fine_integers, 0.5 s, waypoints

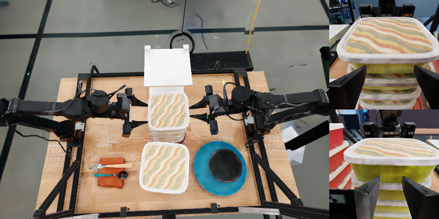R 11 -103 290, 1 96 -29, 100 -2 -1, 29. L 14 77 281, -1 -96 -28, -100 1 -1, 65. Camera -256 16 968, 38 -2 -92, -4 -100 0
1139,-10255,29011,-14367,-14056,-10584,2926,1413,7658,28146,14071,-14240,10613,6542

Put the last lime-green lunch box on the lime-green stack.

1051,-16127,33626,-14296,-13998,-10603,6619,1557,13559,32704,14080,-14311,10570,6554
